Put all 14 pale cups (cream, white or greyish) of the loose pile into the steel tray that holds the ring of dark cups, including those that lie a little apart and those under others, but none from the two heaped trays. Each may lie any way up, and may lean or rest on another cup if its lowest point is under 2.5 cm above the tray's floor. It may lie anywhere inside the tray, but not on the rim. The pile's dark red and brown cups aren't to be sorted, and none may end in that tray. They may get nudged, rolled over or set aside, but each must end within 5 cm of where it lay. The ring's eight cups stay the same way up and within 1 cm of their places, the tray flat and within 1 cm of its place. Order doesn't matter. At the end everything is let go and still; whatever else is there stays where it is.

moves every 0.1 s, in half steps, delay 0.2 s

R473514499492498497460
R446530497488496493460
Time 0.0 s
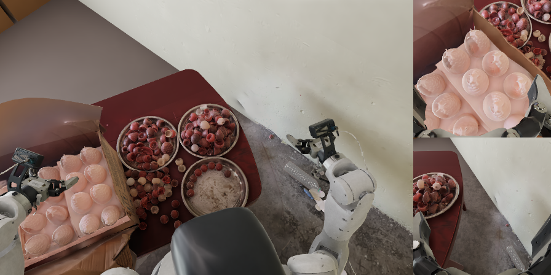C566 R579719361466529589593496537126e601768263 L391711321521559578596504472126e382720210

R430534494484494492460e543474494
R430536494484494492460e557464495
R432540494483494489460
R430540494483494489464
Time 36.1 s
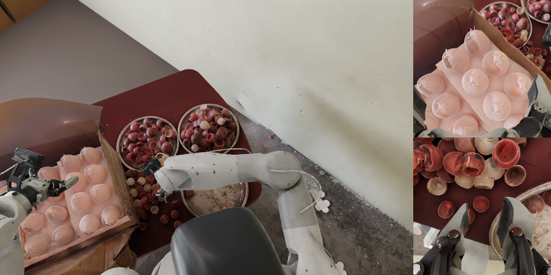C566 R461777322483598504573510568035e550700314 L391711321521559578596504472126e382720210

R441494521499520508500
R434492523498522510500
R456494516500514506500
R463496514500512506500
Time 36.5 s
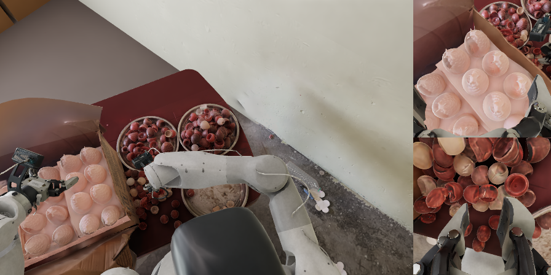C566 R451776326479597507580513559035e543703312 L391711321521559578596504472126e382720210

R463496514500512506500
R466496511498510506500e471500487
R471496509499508504500e474496488
R481496512501508503500
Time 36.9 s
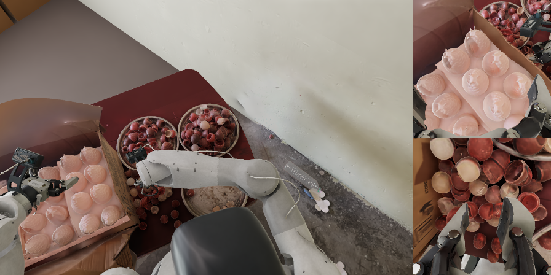C566 R443775329475597509584517552035e536705310 L391711321521559578596504472126e382720210

R484496509499506502500
R485498505499504502500
R486498503499504502500
R489498502
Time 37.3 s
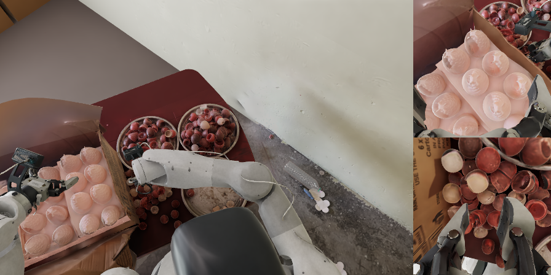C566 R439775331474596510586518548035e533705308 L391711321521559578596504472126e382720210

R488496504499504502500
R486498503
R491498501
hold
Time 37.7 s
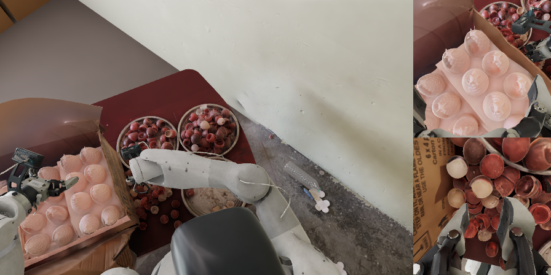C566 R437775332474596511587519546035e531705307 L391711321521559578596504472126e382720210

hold
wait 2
R496514501499502502500
R490526503
R489532500
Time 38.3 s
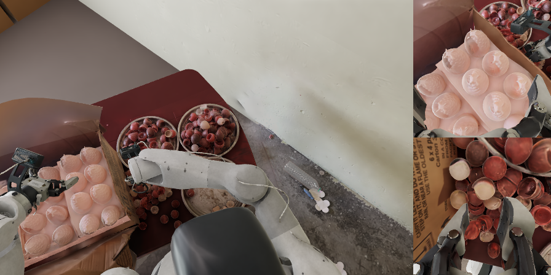C566 R436775332473596511587519546035e529706306 L391711321521559578596504472126e382720210

R492526504
R496520505
R496516505
R497514503
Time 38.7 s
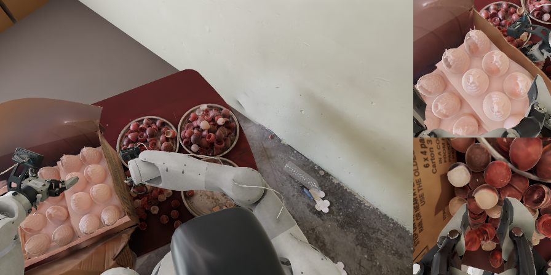C566 R434780332473596510587520545035e528709305 L391711321521559578596504472126e382720210

R497514503
R497512503
R497512503
R497512503
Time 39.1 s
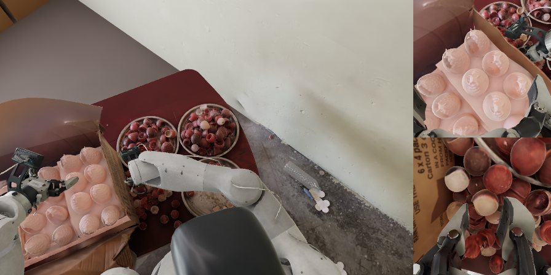C566 R433782332473596510587520545035e526710304 L391711321521559578596504472126e382720210

R499508504
hold
hold
hold
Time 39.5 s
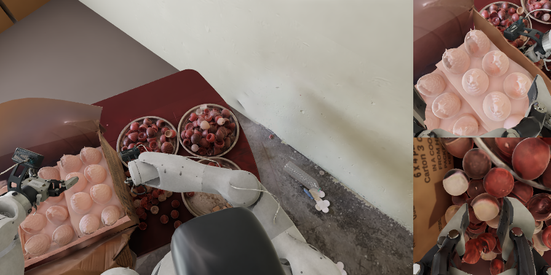C566 R433784333473596510587520545035e525711303 L391711321521559578596504472126e382720210

R500500500500500500465
R500500500500500500465
R500500500500500500471
R500500500500500500471
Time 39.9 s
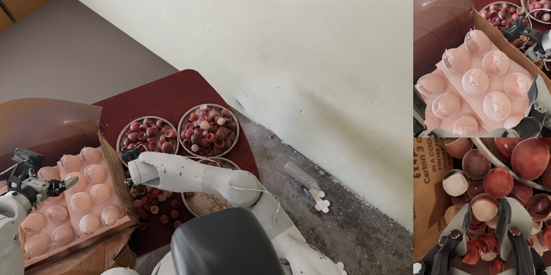C566 R433784333473596510587520545031e526711304 L391711321521559578596504472126e382720210

R500500500500500500471
R513460494
R523420489
R515434495
R503474497
R499498496
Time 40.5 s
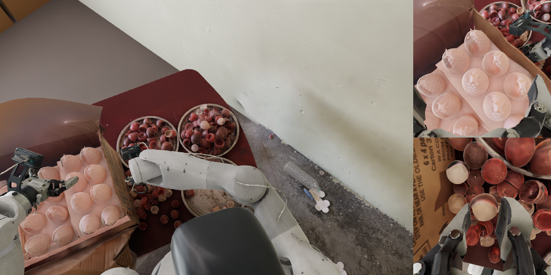C566 R436776332473596511587520545030e529707306 L391711321521559578596504472126e382720210

hold
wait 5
R529498489497500497490
R558500476495502496490
R570500472495502496490
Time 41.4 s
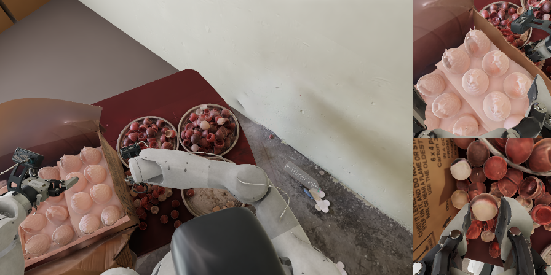C566 R437774331473596510587520545030e531706307 L391711321521559578596504472126e382720210

R540498478
R539498480496498499490
R555498478494500498490
R572502477496500494490
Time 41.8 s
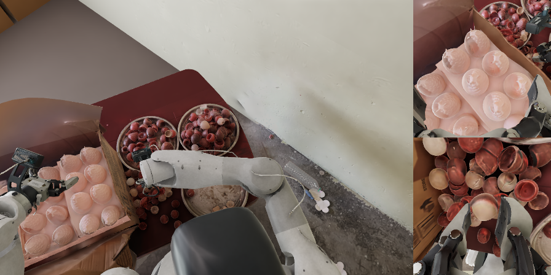C566 R447774326476597507588519543030e541704311 L391711321521559578596504472126e382720210

R547502489
R547502487498500495490
R559502479495500496490e545466504
R573500480496500494490
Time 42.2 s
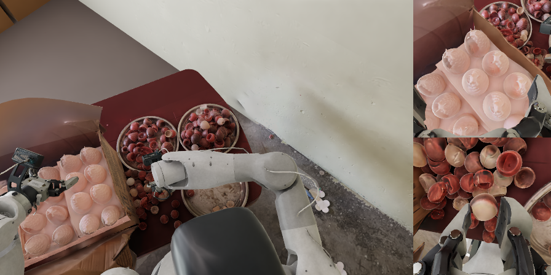C566 R457774322478597503589519542030e550699314 L391711321521559578596504472126e382720210

R545500487
R545502487497500497490
R559502479495500496490e544468497
R572502477495502496490e553462494
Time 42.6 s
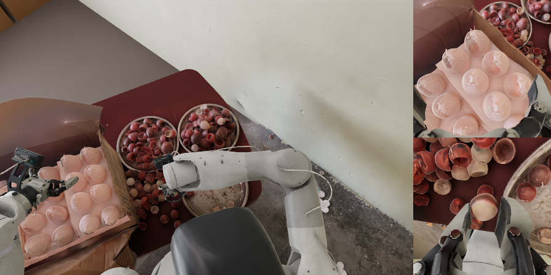C566 R468774318481598500589518541030e558694314 L391711321521559578596504472126e382720210

R547502489
R548506498497500497490
R562506499495500496490e540468489
R578508503496502494490e548460486
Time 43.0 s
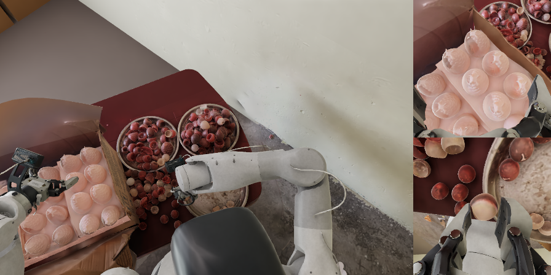C566 R479774315482598496590518540030e566688313 L391711321521559578596504472126e382720210

R579508512496502492490
R577510516494502493490
R576510519493502495490
R546508513e518470485
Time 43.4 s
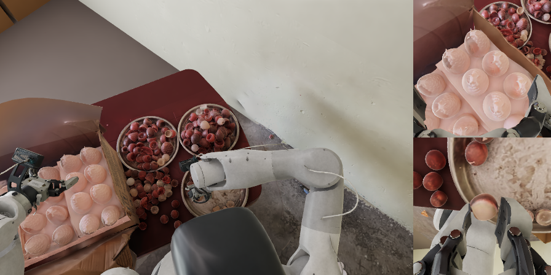C566 R493775315486599492591516538030e574683311 L391711321521559578596504472126e382720210

R546508513497500497490e513466483
R564508517498500495490
R579512523496502494490
R547508511
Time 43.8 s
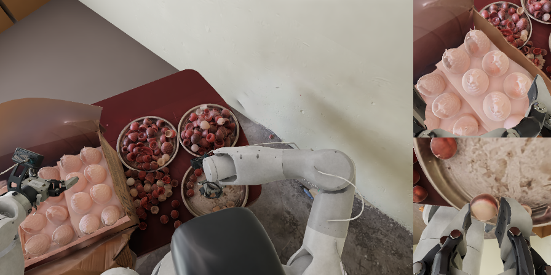C566 R504777318488599489591516538030e580679308 L391711321521559578596504472126e382720210

R547508511497502497490
R559510513495500496490
R566512518494502493490
R546510513495502496490
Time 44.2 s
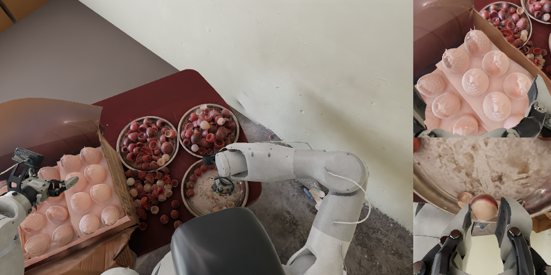C566 R515778321490598486592515537030e586677306 L391711321521559578596504472126e382720210

R529520508
R518528502
R513530498499500497490
R512526496
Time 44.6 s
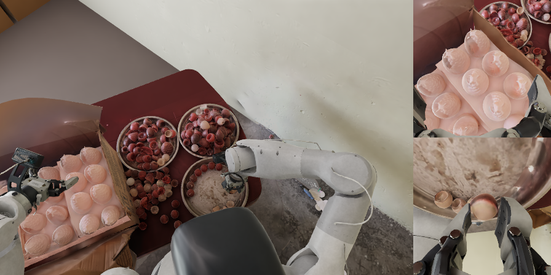C566 R523781323492598483593514535030e590678305 L391711321521559578596504472126e382720210

R509522499
R509518499498500499490
R506516500
R508514501
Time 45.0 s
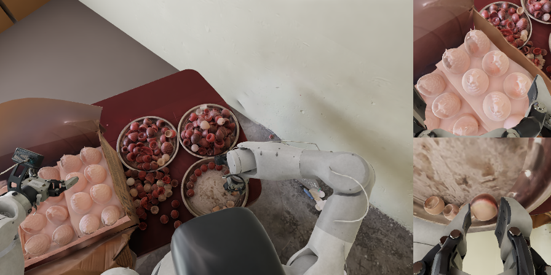C566 R525785322493598482593513535030e590680306 L391711321521559578596504472126e382720210

R506514500
R506514500
R504512499
R504506501
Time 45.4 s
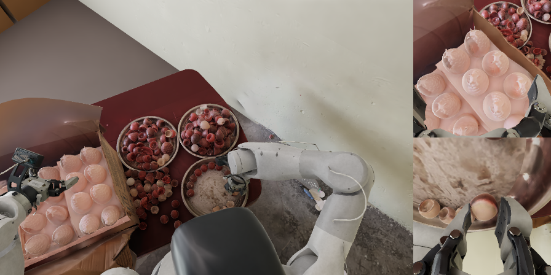C566 R526787322493598482593513535030e590681306 L391711321521559578596504472126e382720210

R502504501
R502502501
R502502501
R504502501
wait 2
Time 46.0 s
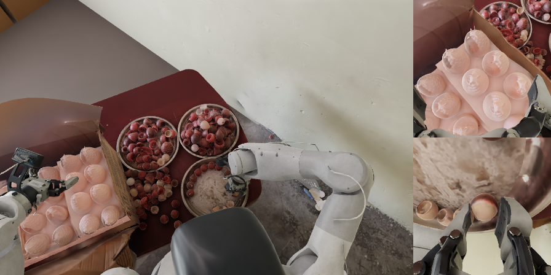C566 R526788322493598482593513535030e590682307 L391711321521559578596504472126e382720210

hold
hold
R500500500498500499514
R500500500498500499505
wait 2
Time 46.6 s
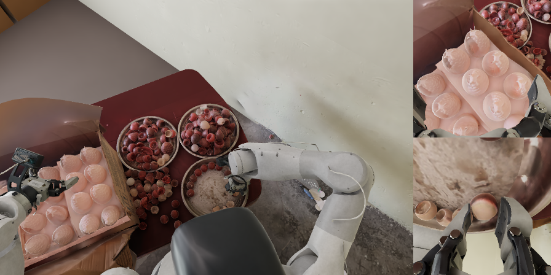C566 R526789322493598482593513535033e590682306 L391711321521559578596504472126e382720210

hold
hold
hold
R487466502499504502500
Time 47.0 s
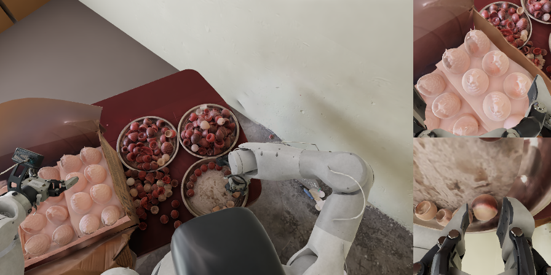C566 R526789322493598481593513535035e590681306 L391711321521559578596504472126e382720210

R473434503501508503500
R446444502502512507500
R431476490501516509500
R431496485499514508500
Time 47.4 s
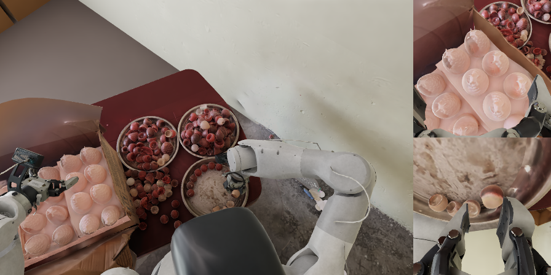C566 R523782322492598481594514531035e590679306 L391711321521559578596504472126e382720210

R430498483499512508500
R427498484499514508500
R430498483499514508500
R430498483499514508500
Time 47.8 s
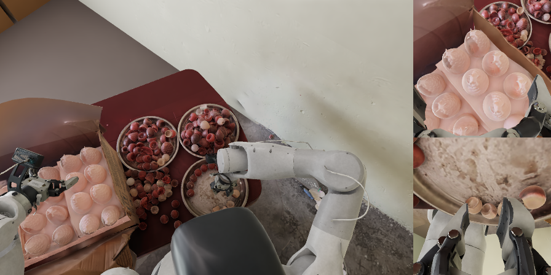C566 R509780320484597482596519520035e586682308 L391711321521559578596504472126e382720210

R428498482498516510500e460500511
R430498483499514508500e455490507
R436498489502514505500
R432498488500516506500
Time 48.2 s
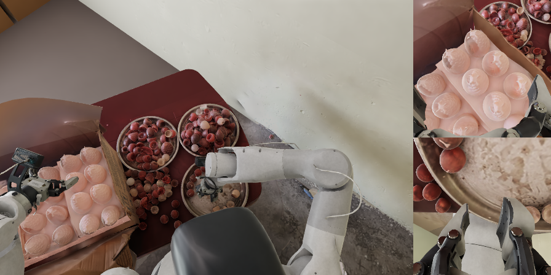C566 R495780316476596483596526509035e580686311 L391711321521559578596504472126e382720210

R432498482499514508500
R432498483499514508500e451488501
R428498482498514510500e443482498
R438498490502514507500
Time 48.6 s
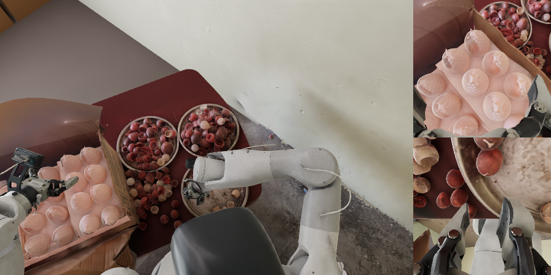C566 R481780313470594485595530497035e572687313 L391711321521559578596504472126e382720210

R436500487500514506500
R432498483500514506500
R435498485500512506500e452502497
R458498491500508506500e468494495
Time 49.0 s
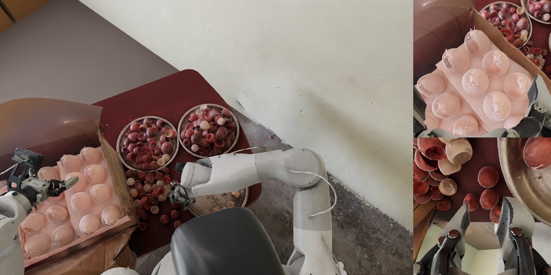C566 R468780310463592489593535487035e563686313 L391711321521559578596504472126e382720210

R470500495501508504500
R471504498501508503500
R469504493501506503500
R472502494499506504500
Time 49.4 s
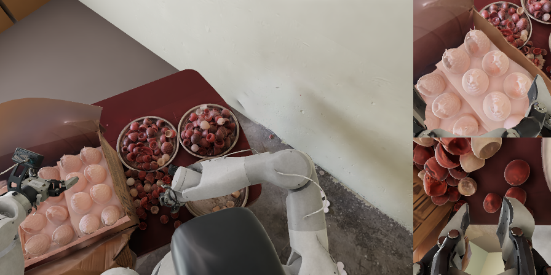C566 R460780308459591491590539481035e556687312 L391711321521559578596504472126e382720210

R479500494
R484500496499504502500
R484498496
R486498497501502503500
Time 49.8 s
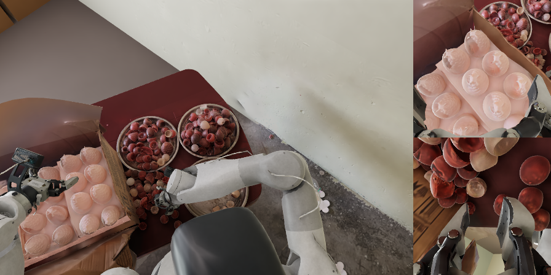C566 R455781307458590492589540477035e552688312 L391711321521559578596504472126e382720210

R486498497501504503500
R487500495
R489500496
R494498500
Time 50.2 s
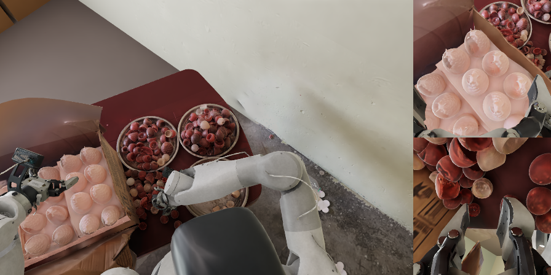C566 R453781306456590493588541475035e551689312 L391711321521559578596504472126e382720210

hold
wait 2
R492512499
R487526500
R487530500
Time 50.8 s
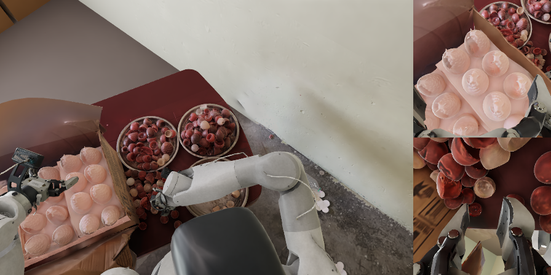C566 R451781306456590493588541475035e550690312 L391711321521559578596504472126e382720210

R491526501
R494520500e496524505
R496516501e501524504
R494512498
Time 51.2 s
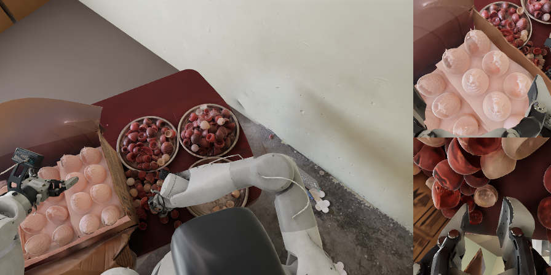C566 R449786306456590494588541475035e547693312 L391711321521559578596504472126e382720210

R494510500
R494510500
R495512502
R497512503
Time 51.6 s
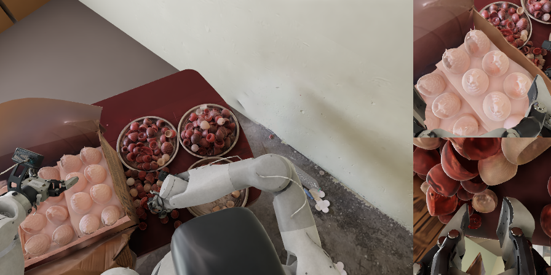C566 R448788305456590493588541475035e546696312 L391711321521559578596504472126e382720210

R498508499e503514503
R500502500e505512504
hold
hold
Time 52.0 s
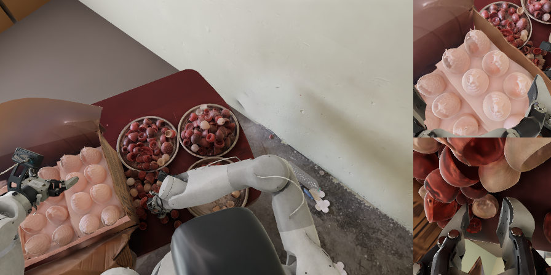C566 R447790306456590494588541475035e545698312 L391711321521559578596504472126e382720210

hold
R500500500499500502466
R500500500499500502466
R501500498500500500473
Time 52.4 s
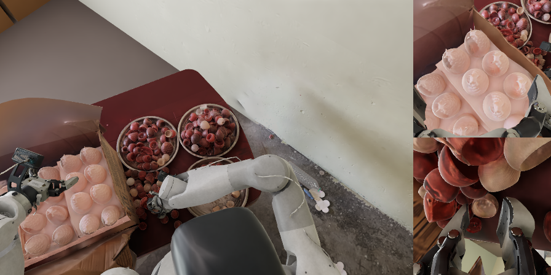C566 R447790306456590493588541475032e546699313 L391711321521559578596504472126e382720210

R500500500500500500473
R500500500500500500473
R518462502
R537424503
R525440507
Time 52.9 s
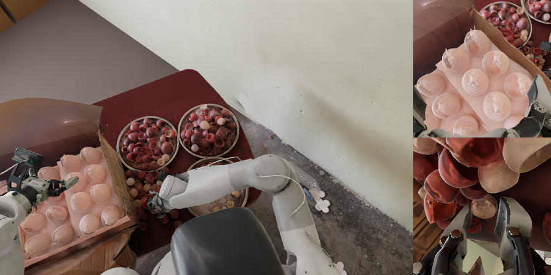C566 R448789306456590493588541475028e547698313 L391711321521559578596504472126e382720210

R508478503
R501500498
hold
hold
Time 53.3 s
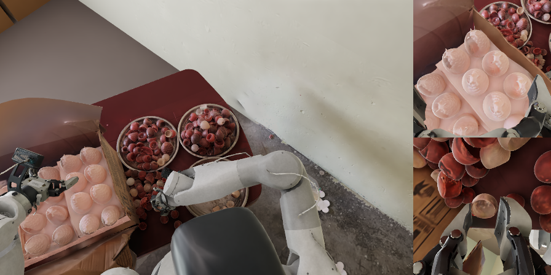C566 R452781306456589493587542475028e552692313 L391711321521559578596504472126e382720210

R529490502501504496490
R559482502503508491490
R561478503503508491490
R562488499504510489490
R570496500506512485490
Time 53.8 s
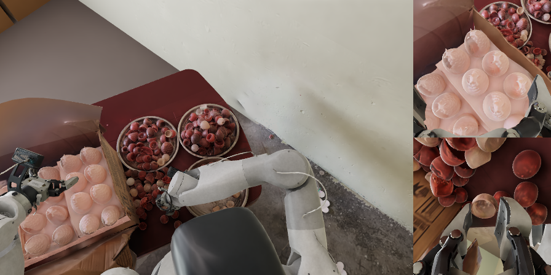C566 R459779306459591496588538472028e556689313 L391711321521559578596504472126e382720210

R575500500506510485490
R574498502506510485490
R574500502506512485490
R572500501506512485490
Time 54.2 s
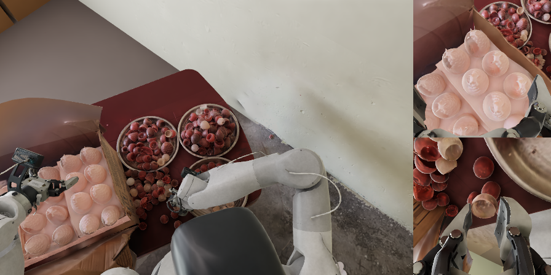C566 R472778306468595502589530466028e563683312 L391711321521559578596504472126e382720210

R574502502506512485490e532484493
R571504503505512487490e532488493
R564506500502512488490
R544504501503508491490
